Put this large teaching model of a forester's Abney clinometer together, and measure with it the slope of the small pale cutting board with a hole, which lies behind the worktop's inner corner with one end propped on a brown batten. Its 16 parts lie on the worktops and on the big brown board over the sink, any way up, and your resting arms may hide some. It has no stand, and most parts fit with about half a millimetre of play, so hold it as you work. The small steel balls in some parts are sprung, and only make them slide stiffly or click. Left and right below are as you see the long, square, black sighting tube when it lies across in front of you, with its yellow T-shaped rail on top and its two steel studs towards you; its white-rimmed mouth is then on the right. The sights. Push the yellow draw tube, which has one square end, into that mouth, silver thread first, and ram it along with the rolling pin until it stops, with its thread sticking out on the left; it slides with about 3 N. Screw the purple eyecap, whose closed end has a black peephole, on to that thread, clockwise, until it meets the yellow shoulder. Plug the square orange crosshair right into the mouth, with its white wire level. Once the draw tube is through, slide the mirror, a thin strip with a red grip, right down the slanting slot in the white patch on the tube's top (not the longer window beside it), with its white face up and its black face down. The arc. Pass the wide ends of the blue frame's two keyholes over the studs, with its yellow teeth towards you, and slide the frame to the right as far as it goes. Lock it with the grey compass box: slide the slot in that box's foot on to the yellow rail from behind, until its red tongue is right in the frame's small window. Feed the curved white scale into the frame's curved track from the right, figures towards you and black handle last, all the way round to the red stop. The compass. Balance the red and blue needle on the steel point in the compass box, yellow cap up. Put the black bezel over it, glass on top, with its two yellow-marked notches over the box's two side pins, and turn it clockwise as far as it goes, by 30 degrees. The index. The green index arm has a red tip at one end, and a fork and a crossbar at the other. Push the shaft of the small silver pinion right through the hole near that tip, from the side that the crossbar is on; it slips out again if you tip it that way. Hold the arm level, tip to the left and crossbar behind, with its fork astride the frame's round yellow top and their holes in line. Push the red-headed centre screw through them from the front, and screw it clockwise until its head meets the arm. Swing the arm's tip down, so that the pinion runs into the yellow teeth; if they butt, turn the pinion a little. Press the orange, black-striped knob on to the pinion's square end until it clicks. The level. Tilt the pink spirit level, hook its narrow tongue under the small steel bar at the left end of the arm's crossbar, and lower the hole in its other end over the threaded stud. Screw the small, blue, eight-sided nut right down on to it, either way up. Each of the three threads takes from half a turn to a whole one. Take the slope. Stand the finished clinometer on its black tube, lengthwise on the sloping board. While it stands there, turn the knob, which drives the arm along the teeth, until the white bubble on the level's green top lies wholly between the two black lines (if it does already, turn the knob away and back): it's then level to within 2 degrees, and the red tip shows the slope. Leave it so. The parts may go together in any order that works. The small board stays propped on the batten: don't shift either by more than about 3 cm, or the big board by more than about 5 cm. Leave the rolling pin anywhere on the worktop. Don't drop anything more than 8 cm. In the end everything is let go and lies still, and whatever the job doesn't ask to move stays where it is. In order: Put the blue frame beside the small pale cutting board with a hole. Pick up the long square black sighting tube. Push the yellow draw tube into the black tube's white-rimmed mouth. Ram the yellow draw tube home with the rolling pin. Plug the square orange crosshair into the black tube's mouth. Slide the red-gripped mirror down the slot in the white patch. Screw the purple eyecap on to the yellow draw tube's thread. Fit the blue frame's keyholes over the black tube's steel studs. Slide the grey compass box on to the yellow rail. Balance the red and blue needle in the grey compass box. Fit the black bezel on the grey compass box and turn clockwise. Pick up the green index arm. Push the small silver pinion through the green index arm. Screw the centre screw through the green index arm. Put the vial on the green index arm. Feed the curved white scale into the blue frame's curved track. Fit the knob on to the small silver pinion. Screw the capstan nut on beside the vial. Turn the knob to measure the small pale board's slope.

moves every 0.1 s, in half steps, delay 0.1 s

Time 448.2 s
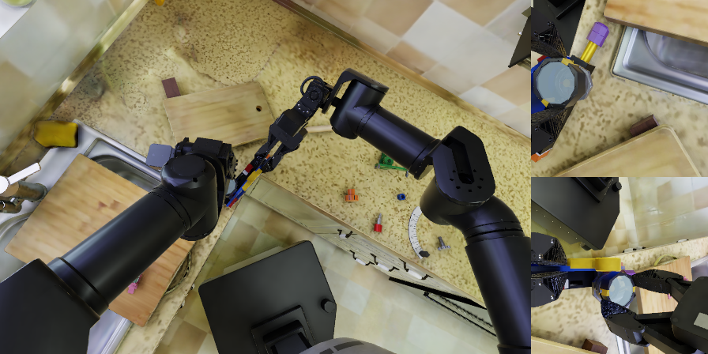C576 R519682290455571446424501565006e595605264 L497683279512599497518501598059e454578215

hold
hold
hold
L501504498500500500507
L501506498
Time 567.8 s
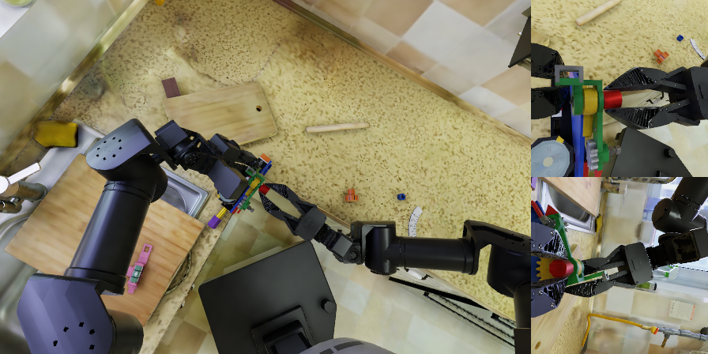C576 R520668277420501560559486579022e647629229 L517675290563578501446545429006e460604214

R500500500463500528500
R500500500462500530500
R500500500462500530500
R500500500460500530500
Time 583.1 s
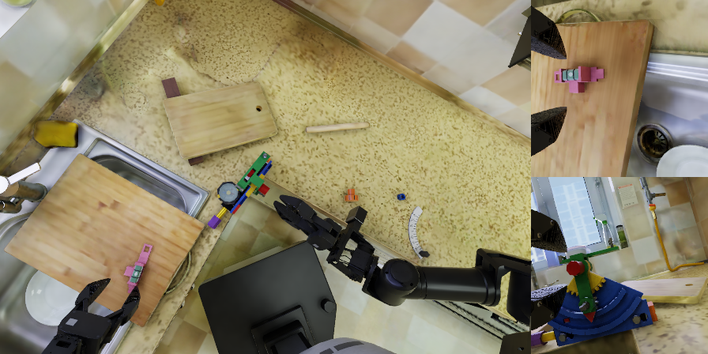C576 R530668270420500560485596478041e656629215 L438686220514587548404499529058e426577122

L506526516
L504520512
L503516509
L502514508
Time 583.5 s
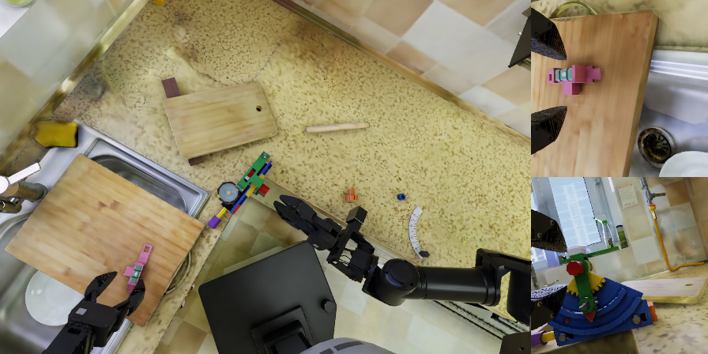C576 R530668270420500560485596478041e656629215 L439690223514587548404499529058e425580126

L503514509
L502512508
L503512507
L503510507
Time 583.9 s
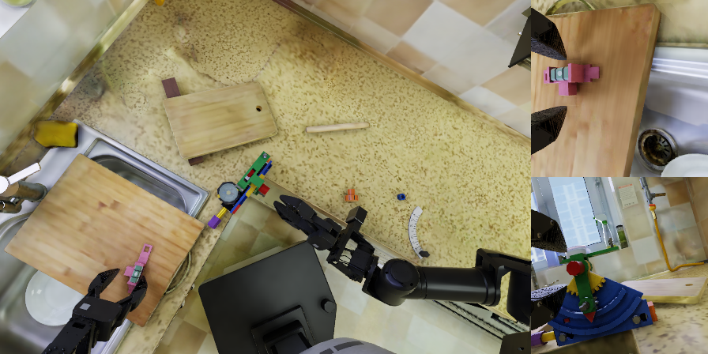C576 R530668270420500560485596478041e656629215 L439692224514587548404499529058e424582128

L502506504500500500460
L502502501500500500460
L500502500500500500460
L500502500500500500465
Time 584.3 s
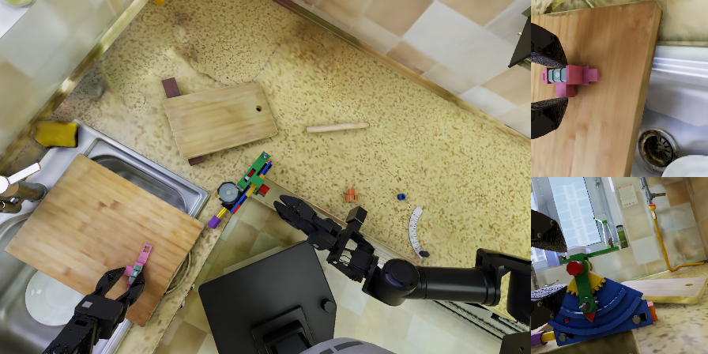C576 R530668270420500560485596478041e656629215 L439693225514587548404499529036e424583129

L500502500500500500465
L500502500500500500465
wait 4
L503480502
L505458506
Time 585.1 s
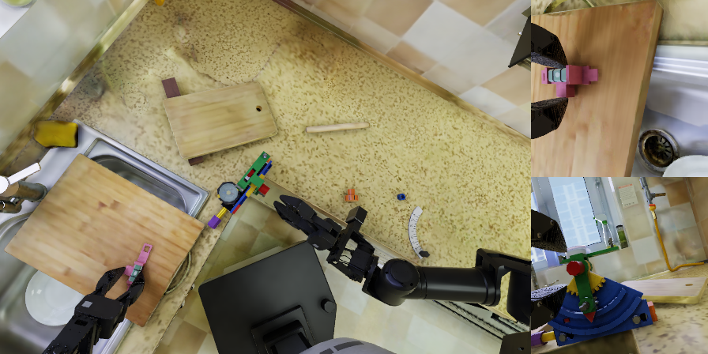C576 R530668270420500560485596478041e656629215 L439693225514587547404499529036e424583129

L520436531503504499490
L534428553507506500490
L546440563508508498490
L549456563507510497490
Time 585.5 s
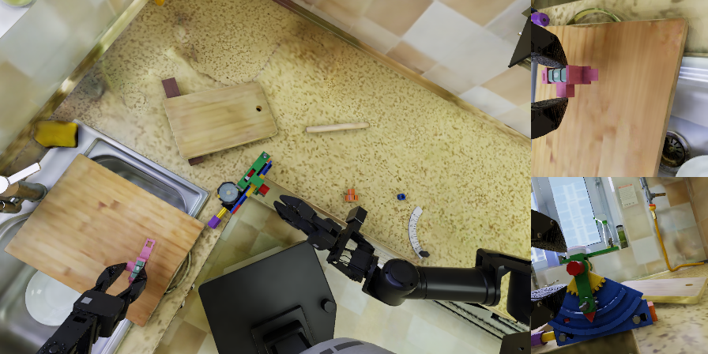C576 R530668270420500560485596478041e656629215 L444684230515587548405500531036e424582129

L547464562507510497490
L531474543507506497490
L528474541504504498490
L536472547504506498490
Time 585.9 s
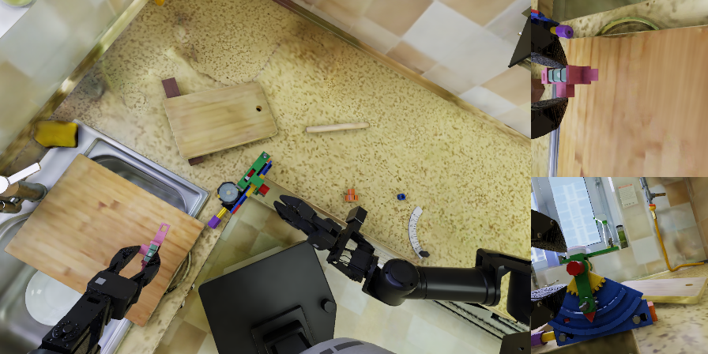C576 R530668270420500560485596478041e656629215 L452679239519585549407500536036e422586136

L549462563507508497490
L530474540506504499490
L530470540506506499490
L537468545504508498490
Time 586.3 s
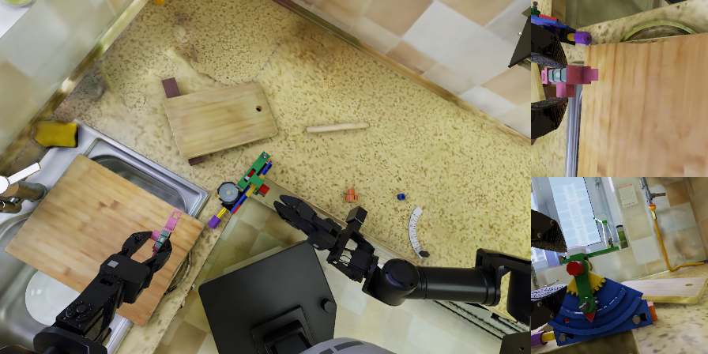C576 R530668270420500560485596478041e656629215 L459674247522584550408501540036e421589144

L550460559507508497490
L530472540506504499490
L533470537504506498490
L536468542504506498490
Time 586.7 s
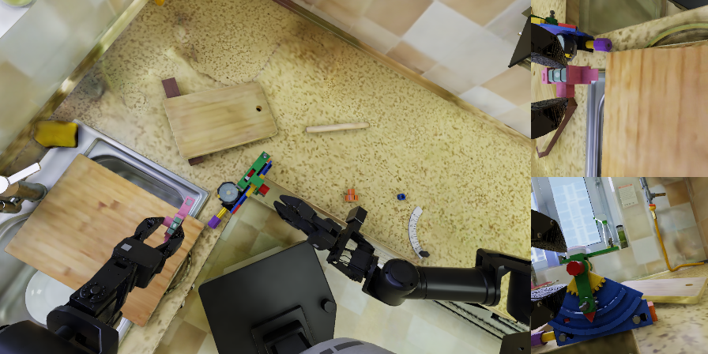C576 R530668270420500560485596478041e656629215 L467669255526582551410501544036e421591151

L549458556507508497490
L530470538506504499490e505518535
L532468539506504499490e507518536
L539468542504506498490
